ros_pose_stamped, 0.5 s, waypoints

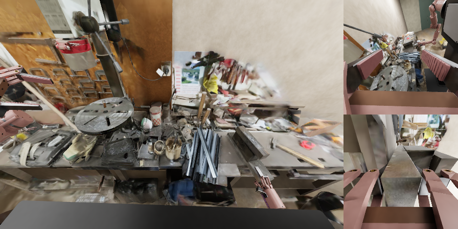R 386 -515 34, 100 5 1, -1 -1 100, 33. L 330 345 587, 29 -90 -32, -91 -16 -37, 80. Base. Head 0 41. Camera 60 -3 758, 75 1 -66, 2 -100 1
right_pose: {position: {x: 0.3862, y: -0.5151, z: 0.0343}, orientation: {x: 0.487, y: 0.507, z: 0.516, w: 0.489}}
right_gripper: {position: 0.0332}
left_pose: {position: {x: 0.3297, y: 0.3446, z: 0.5875}, orientation: {x: 0.549, y: -0.599, z: 0.530, w: 0.242}}
left_gripper: {position: 0.0795}
base: {forward: 0.0000, left: 0.0000, turn_left: 0.000}
head: {pan: -0.001, tilt: 0.716}

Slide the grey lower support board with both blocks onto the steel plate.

right_pose: {position: {x: 0.3864, y: -0.5154, z: 0.0248}, orientation: {x: 0.486, y: 0.507, z: 0.516, w: 0.489}}
right_gripper: {position: 0.0000}
left_pose: {position: {x: 0.3297, y: 0.3446, z: 0.5874}, orientation: {x: 0.550, y: -0.600, z: 0.529, w: 0.241}}
left_gripper: {position: 0.0810}
head: {pan: 0.000, tilt: 0.713}
